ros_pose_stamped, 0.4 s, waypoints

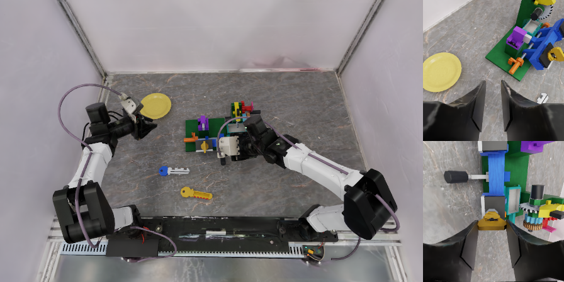R 279 -74 129, 40 54 -74, 86 5 51, 43. L 342 249 185, 63 -72 -30, -75 -66 1, 23. Camera -160 0 962, 48 4 -88, 2 -100 -3
right_pose: {position: {x: 0.2790, y: -0.0741, z: 0.1287}, orientation: {x: -0.587, y: -0.725, z: -0.361, w: 0.015}}
right_gripper: {position: 0.0433}
left_pose: {position: {x: 0.3422, y: 0.2489, z: 0.1853}, orientation: {x: 0.735, y: -0.331, z: 0.537, w: 0.247}}
left_gripper: {position: 0.0226}

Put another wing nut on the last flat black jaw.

right_pose: {position: {x: 0.2830, y: -0.0734, z: 0.1221}, orientation: {x: -0.590, y: -0.720, z: -0.365, w: 0.016}}
right_gripper: {position: 0.0000}
left_pose: {position: {x: 0.3417, y: 0.2489, z: 0.1857}, orientation: {x: 0.733, y: -0.335, z: 0.539, w: 0.247}}
left_gripper: {position: 0.0233}
